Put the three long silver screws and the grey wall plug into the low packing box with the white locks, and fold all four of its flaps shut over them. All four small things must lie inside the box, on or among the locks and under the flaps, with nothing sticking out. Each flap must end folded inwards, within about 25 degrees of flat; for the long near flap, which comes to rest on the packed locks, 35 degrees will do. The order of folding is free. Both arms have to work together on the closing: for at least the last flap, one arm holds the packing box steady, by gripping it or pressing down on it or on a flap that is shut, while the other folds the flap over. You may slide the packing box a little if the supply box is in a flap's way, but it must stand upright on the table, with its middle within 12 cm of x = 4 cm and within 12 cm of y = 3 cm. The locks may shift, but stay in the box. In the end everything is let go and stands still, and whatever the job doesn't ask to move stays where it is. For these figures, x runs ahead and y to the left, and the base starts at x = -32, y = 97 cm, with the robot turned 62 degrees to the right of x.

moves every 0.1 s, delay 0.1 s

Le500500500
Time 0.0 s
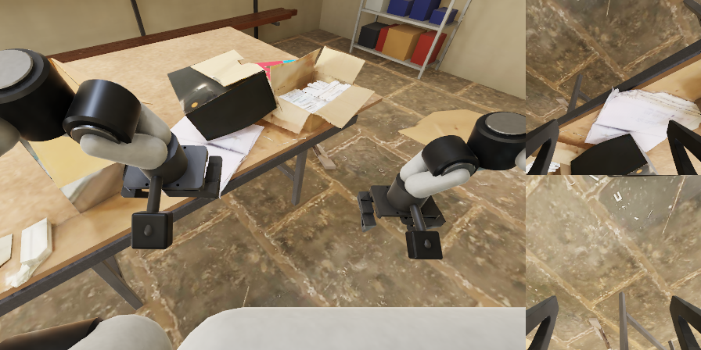C546 R562615323502600503400502504089e620542263 L467584321501595530400500502089e407549248

R498502498 L499497504e500498502
R498502498 L497497507500499500500e499497504
R499501499 L495497509500498500500e499495506
L494496512500497500500e498493507
R499501498 L494492515501497500500e498492508
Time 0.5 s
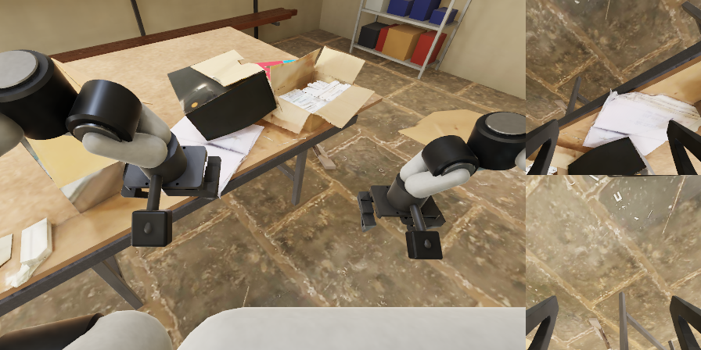C546 R562615323502600503400502504089e620542263 L466585322500596528400500501089e407548250

L494491516502497499500e498490509
L494492517501497499500e498489509
L494487518502496500500e499487510
L494487518502496500500e499485510
L493488518501496500500e499484510
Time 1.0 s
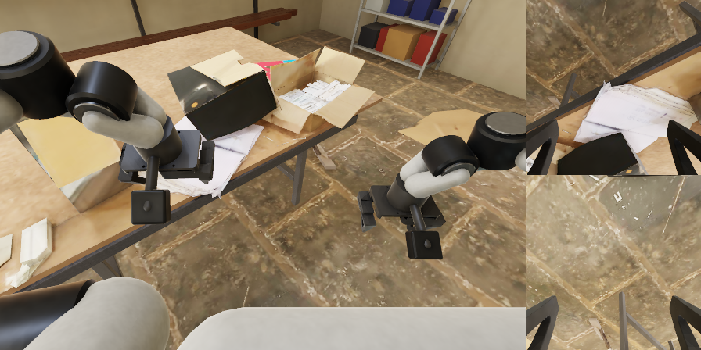C546 R562615323502600503400502504089e620542263 L463584329499596527400500496089e406543254

L494485518502497499500e499482510
L495484518502496499500e500481509
L496482517502496499500e500479508
L496482515501497500500e501478507
L496482513502496500500e501478506
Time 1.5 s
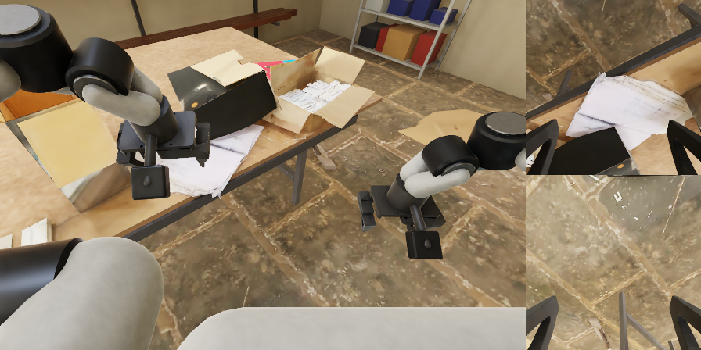C546 R562615323502600503400502504089e620542263 L461580335498597526400501491089e406535258

L498484511501496500500e501478504
L501481509502498499500e502477502
L502483505e502477501
L501482505502498500500e503479499
L504481504503498500500e503479497
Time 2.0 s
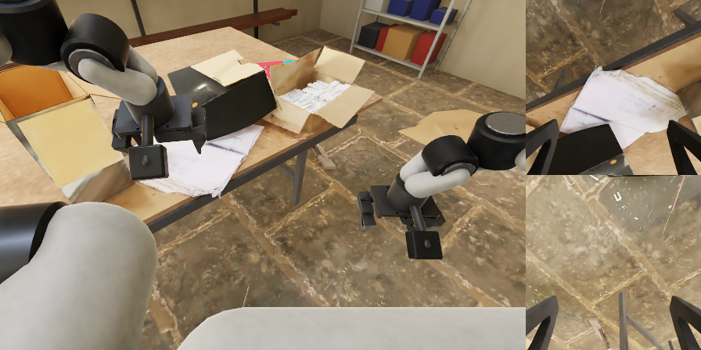C546 R562615323502600503400502504089e620542263 L460575338498597525401501487089e408525260

L504487499e504480496
L504487498501499501500e504481495
L505483499e505483494
L504490495e505484493
L504494493500499500500e505487492
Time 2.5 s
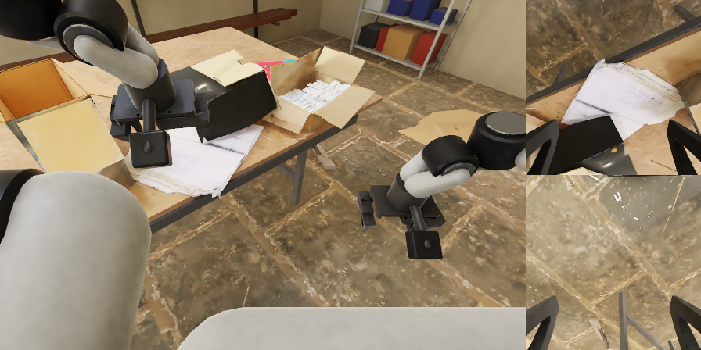C546 R562615323502600503400502504089e620542263 L462570337497597524401501485089e409517258

L506487497e505488492
L506488497e506489492
L504493496501499500500e505492493
L504494496e505493494
L503496496e505494494
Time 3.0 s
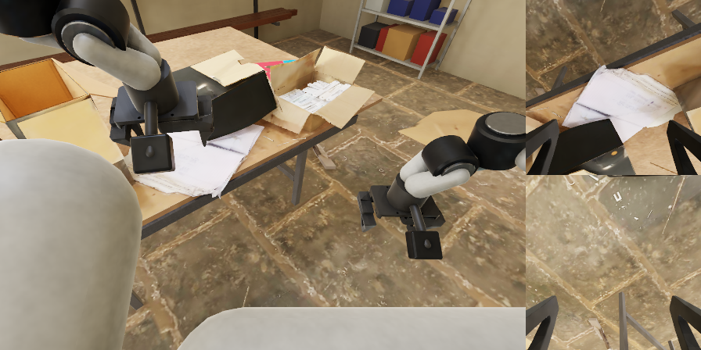C546 R562615323502600503400502504089e620542263 L464568333496597524401500484089e411511255

L501496498e505496494
L501495500e504497496
L501496502e504499497
L501498501
L500497501
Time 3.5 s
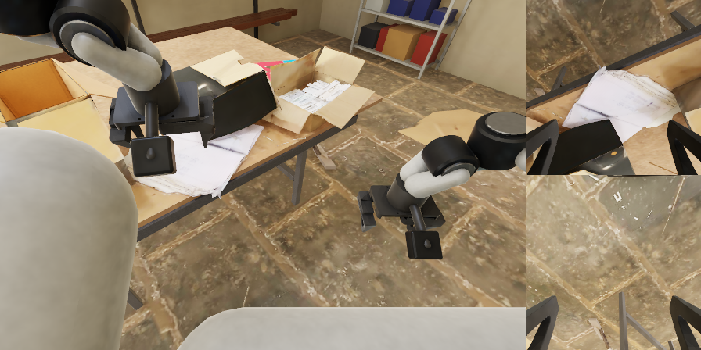C546 R562615323502600503400502504089e620542263 L465568332496597525401500484089e411510254

L500498501
L500498501
L500498501
L500498501
hold
R499486500500497500460
R498471498499494500460
R499450498499490500460
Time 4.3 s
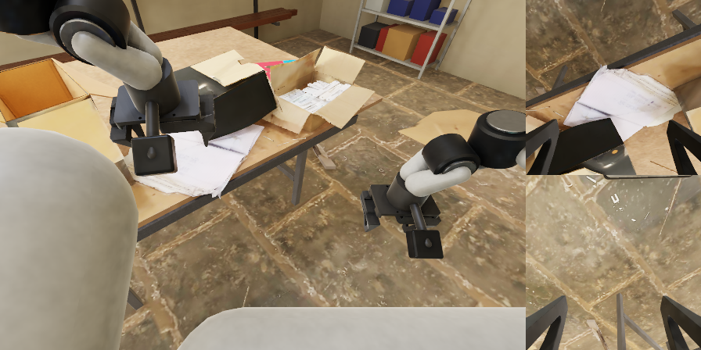C546 R561612322501600502400501502064e620540263 L465567332496597525401500484089e411509254

R500437498499488500460
R501446500500490499462
R503460503501493498479e494471500
R502482501500496499500e496481500
R501491503
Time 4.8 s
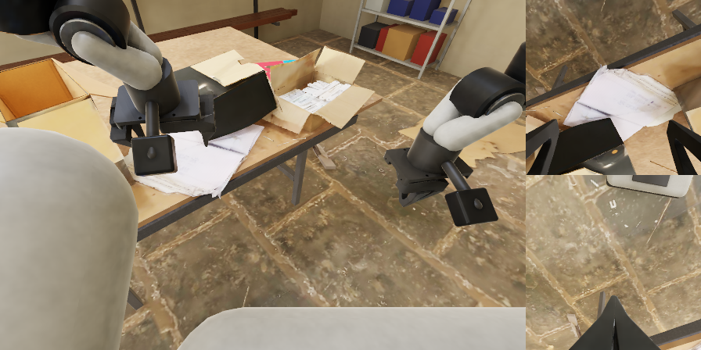C546 R560589320501600499401500485000e619528264 L465567332496597525401500484089e411509254

R499497503
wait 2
B503496503
B506492506
B509489508
B511486508
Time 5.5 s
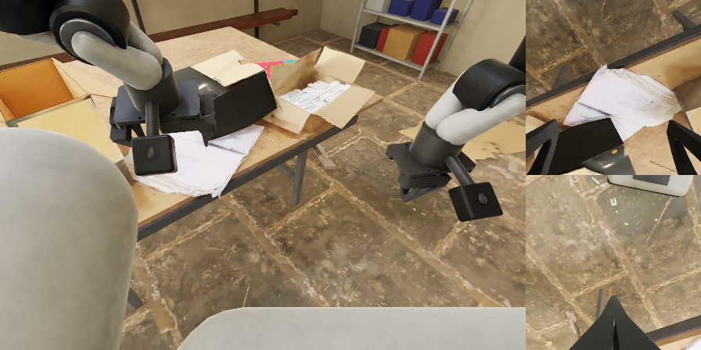C546 R560587321500600500401500484000e618525264 L465567332496597525401500484089e412509254

B512485508
B512485509
B512485509
B512485509
B512485509
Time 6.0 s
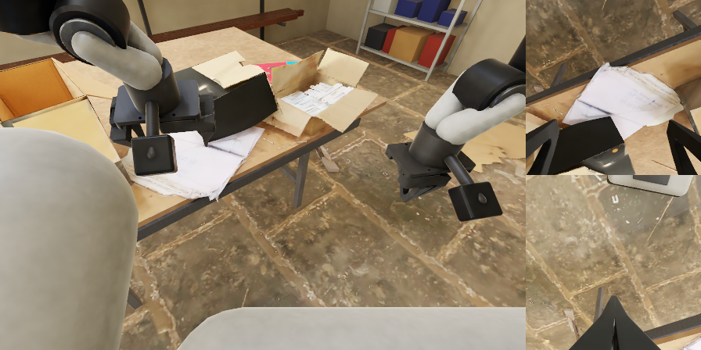C546 R561587320500600500401500484000e619525263 L466567331496597525401500484089e412509253

B513485509
B513485509
B513485509
B512485509
B512485508
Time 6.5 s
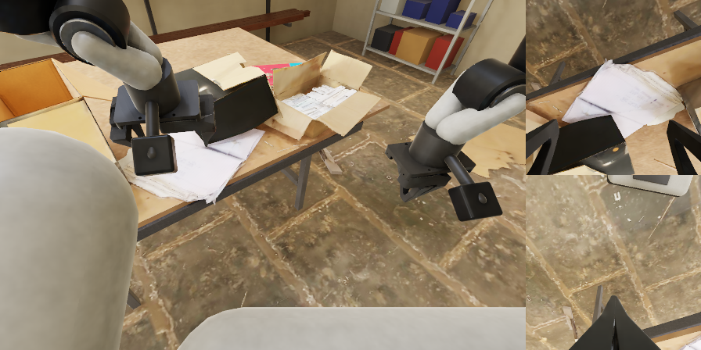C545 R561585323500600500402500482000e621523267 L467565333496597525402500482089e414507253

B512485509
B512485509
B512485509
B512485509
B512485509
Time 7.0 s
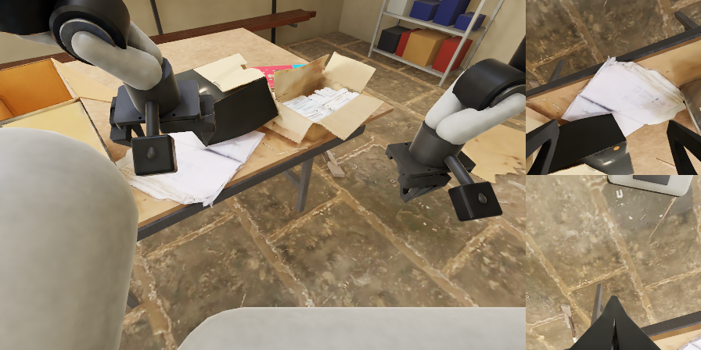C545 R560589322500600500402500483000e619527266 L465569333496597525402500483089e413511253

B512485509
B512485509
B512485509
B512485508
B512485508
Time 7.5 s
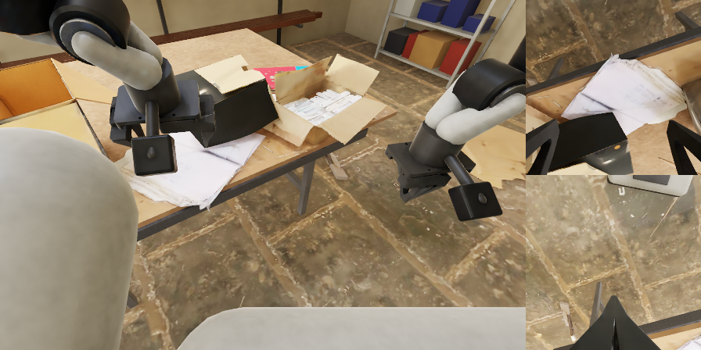C545 R564590325500600500401500485000e622528268 L470570338496597525401500485089e415512259

B512485509
B512485509
B513485509
B513485509
B513485509
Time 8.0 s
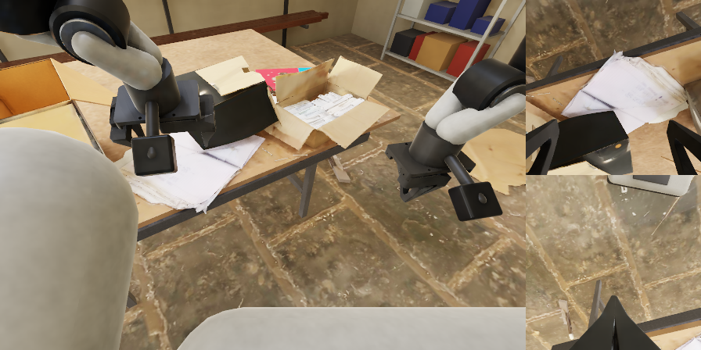C545 R560586323500600500401500483000e618525266 L465566334496597525401500483089e412508255

B512485509
B512485509
B512485509
B512485509
B512485508
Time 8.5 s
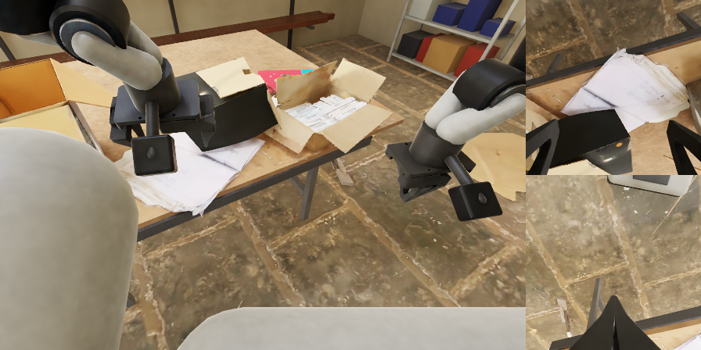C546 R562588321500600500401500484000e620527264 L467568333496597525401500484089e413510254

B512485508
B512485509
B512485509
B512485509
B512485509
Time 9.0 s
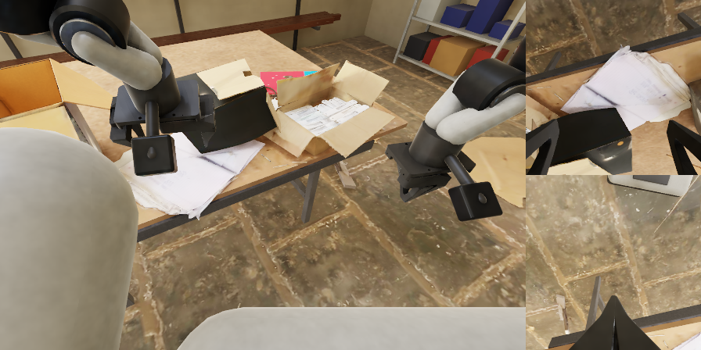C545 R559588323500600500402500482000e618526267 L464568333496597525402500482089e412510254

B512485509
B512485508
B512485508
B512485509
B512485509
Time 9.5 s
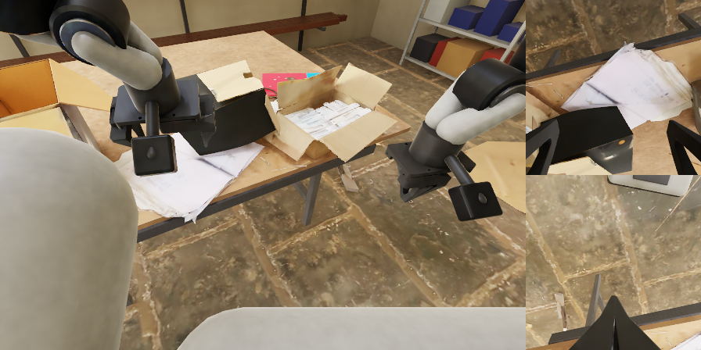C545 R561587321500600500402500483000e620526265 L466567332496597525401500483089e414509252

B512485509
B512485509
B512485509
B512485509
B512485509
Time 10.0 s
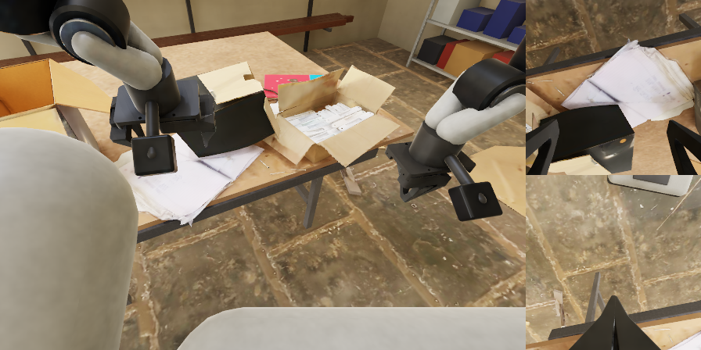C545 R559586322500600500402500483000e618525266 L464566333496597525402500483089e411508253

B512485508
B512485508
B512485509
B512485509
B512485509
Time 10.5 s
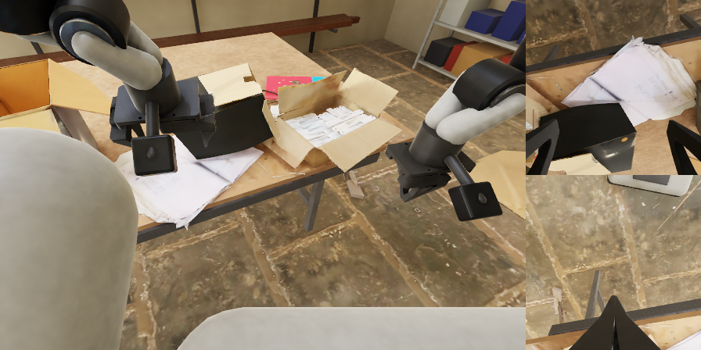C545 R555586320500600500401500483000e614525264 L460566331496597525401500483089e407508252

B512485509
B512485509
B512485509
B512485509
B512485508
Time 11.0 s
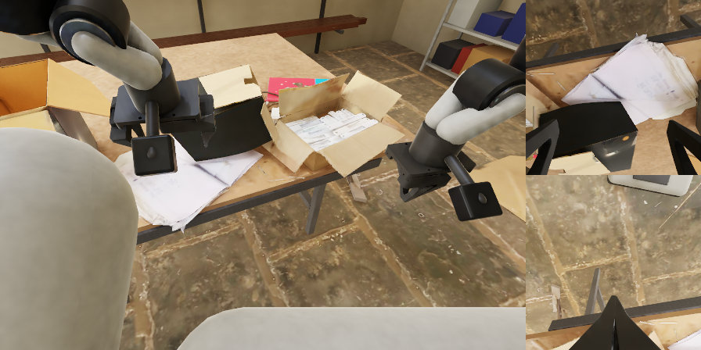C546 R561589320500600500401500483000e620527263 L466569331496597525401500483089e413511252

B512484509
B512484509
B512484509
B512485509
B512485508
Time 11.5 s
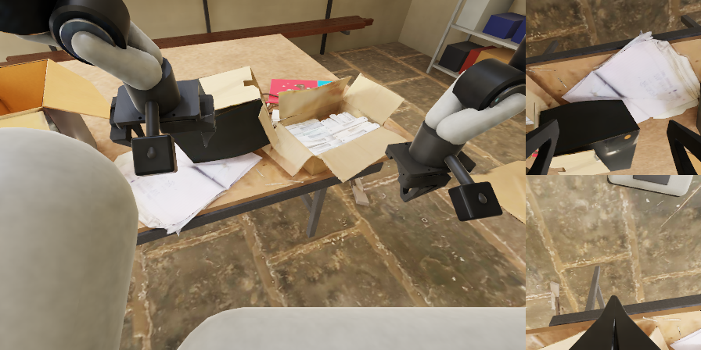C544 R563584322500600500402500483000e622522266 L468564332496597525402500483089e416506253

B512485508
B512485509
B512485509
B512485509
B512485509
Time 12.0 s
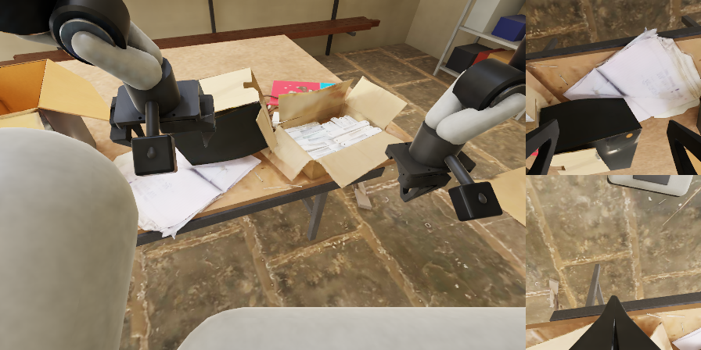C546 R559589322500600500401500483000e617527265 L464569333496597525401500484089e411511254

B512485509
B512485509
B512485509
B512485509
B512485508
